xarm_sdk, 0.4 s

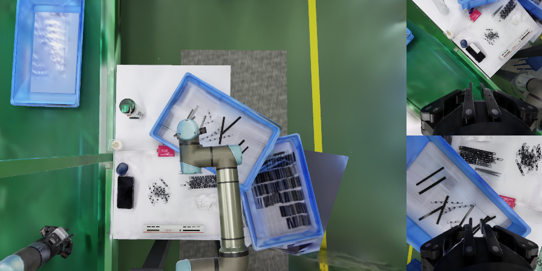R 761 -23 142, -1 -1 -100, -23 97 0, 23. L 369 440 349, 0 1 -100, -72 -70 0, 23. Camera 707 -73 1323, 4 0 -100, 0 -100 0
right.set_servo_cartesian([760.8, -23.0, 141.7, -179.7, -0.4, -166.8])
right.set_gripper_position(219)
left.set_servo_cartesian([368.9, 439.5, 349.1, -179.8, 0.4, -45.8])
left.set_gripper_position(222)

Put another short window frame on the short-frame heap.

right.set_servo_cartesian([866.9, -91.7, 106.5, -179.7, -0.3, -164.2])
left.set_gripper_position(220)
